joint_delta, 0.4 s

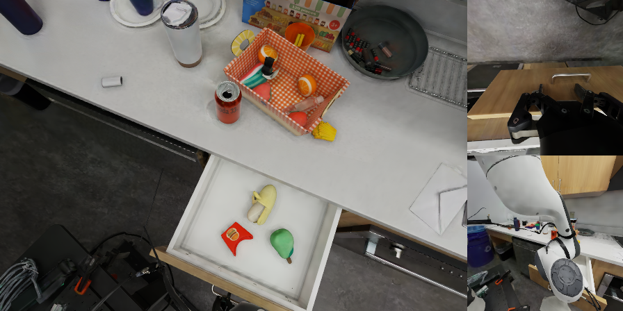R joints -44 19 10 -143 77 163 -124, 393 -244 -88, 38 16 -91, -29 96 5, 82. Camera 492 -122 671, 23 18 -96, 64 -77 0

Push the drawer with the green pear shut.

R508574546605592505446501
